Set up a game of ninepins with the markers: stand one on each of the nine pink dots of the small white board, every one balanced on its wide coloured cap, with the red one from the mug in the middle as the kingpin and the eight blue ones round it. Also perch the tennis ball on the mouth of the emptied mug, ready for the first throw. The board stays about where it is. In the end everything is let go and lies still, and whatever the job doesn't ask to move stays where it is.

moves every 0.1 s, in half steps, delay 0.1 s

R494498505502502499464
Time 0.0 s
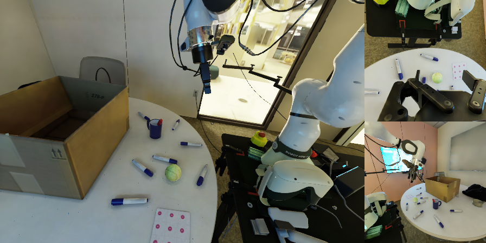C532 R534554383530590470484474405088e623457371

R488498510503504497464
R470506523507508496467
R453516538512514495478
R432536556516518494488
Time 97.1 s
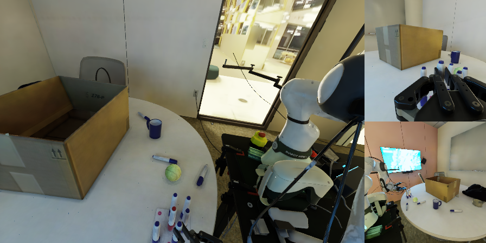C532 R512608294438497578578499562017e589513301

R489526494
R490522498
R491520502
R490520506
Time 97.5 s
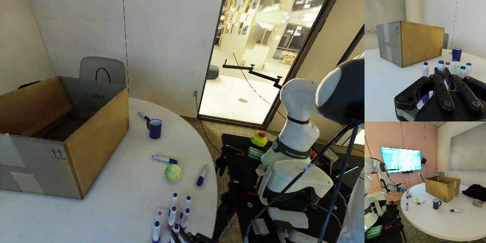C532 R511611293437498578578499563017e589515300

R490520506
R490520506
R491516505
R494514502
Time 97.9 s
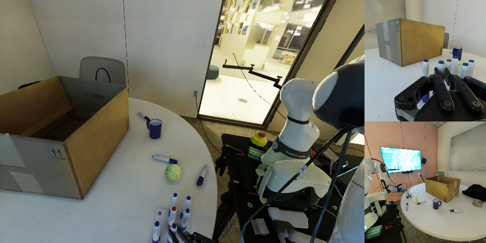C532 R510614295437498578578499563017e588517300

R496508501
R497506500
R497504497
R497502497
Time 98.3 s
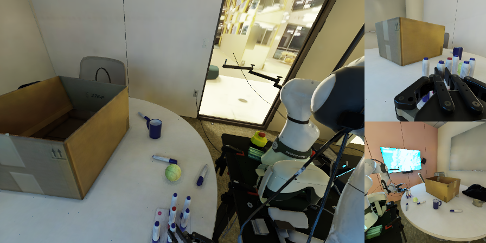C532 R509615295437498577577499563017e588518300

hold
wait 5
R500500503500500500525
R500500503500500500525
R501500502500500500525
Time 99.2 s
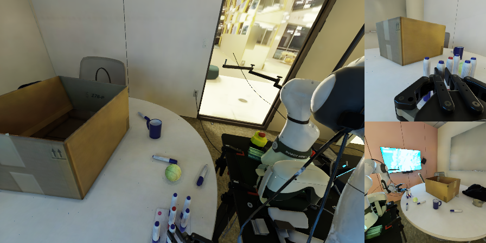C532 R509615295436498577577500564017e588518300

R501500502500500500516
R506496495500500500507
R509492489
R523480472
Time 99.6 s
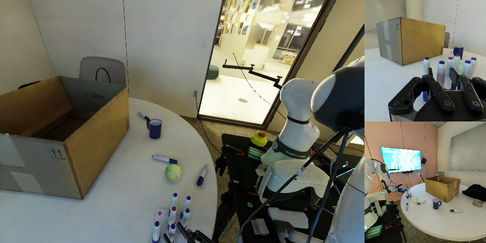C532 R509615295436498577577500564042e588518300

R537466457
R543442458496500498500
R543418468493502495500
R537410494484506490540
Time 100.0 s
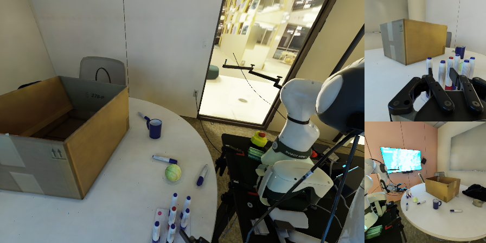C532 R511613289434499576575502566042e590516299

R530412519476508484540
R525426542467508481540
R520442554462506477533
R521454567458506478523
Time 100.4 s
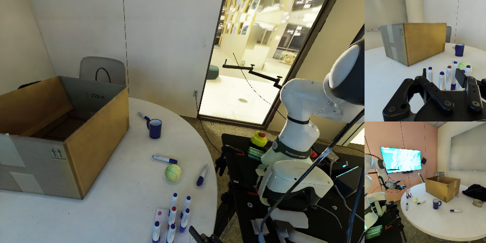C532 R512603288436510576576506564069e591504304

R523462575455506478513
R527470583453508480500
R528472587452508478500
R527478596452510478500
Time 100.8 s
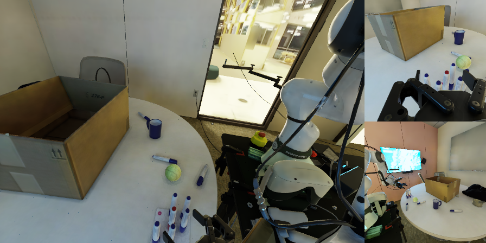C532 R511600296439532573579513560088e591488316

R527482601449510478500
R526490613445512476500
R524494619444514475500
R523500628442516473500
